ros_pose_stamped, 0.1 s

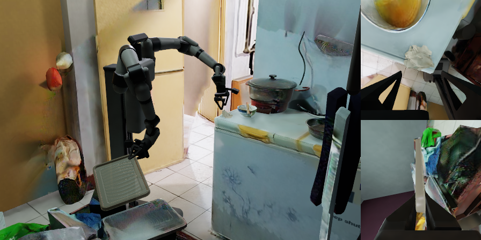R 134 -391 -22, -25 -92 -31, 8 30 -95, 14. L 419 309 69, 16 -1 -99, -1 -100 1, 89. Camera 870 -1716 726, -32 88 -34, 94 34 0
right_pose: {position: {x: 0.1336, y: -0.3914, z: -0.0218}, orientation: {x: -0.108, y: -0.802, z: 0.582, w: 0.080}}
right_gripper: {position: 0.0138}
left_pose: {position: {x: 0.4190, y: 0.3086, z: 0.0693}, orientation: {x: 0.997, y: -0.004, z: 0.080, w: 0.004}}
left_gripper: {position: 0.0894}

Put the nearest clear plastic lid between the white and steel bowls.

right_pose: {position: {x: 0.1335, y: -0.3914, z: -0.0218}, orientation: {x: -0.108, y: -0.802, z: 0.582, w: 0.080}}
right_gripper: {position: 0.0000}
left_pose: {position: {x: 0.4213, y: 0.3106, z: 0.0695}, orientation: {x: 0.997, y: -0.002, z: 0.081, w: 0.001}}
left_gripper: {position: 0.0892}
